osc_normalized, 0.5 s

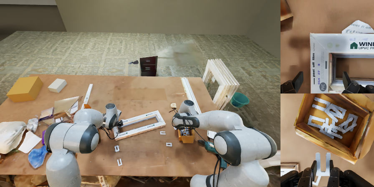R 505 -324 116, -1 1 -100, -95 -31 0, 29. L 526 236 55, -1 0 -100, 31 -95 0, 80. Camera -49 50 1151, 69 -4 -73, -3 -100 2

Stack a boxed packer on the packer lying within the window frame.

[-0.010, 0.395, -0.207, 0.003, -0.010, 0.409, 0.99, 0.000, 0.000, 0.000, 0.000, 0.000, 0.000, -0.79]
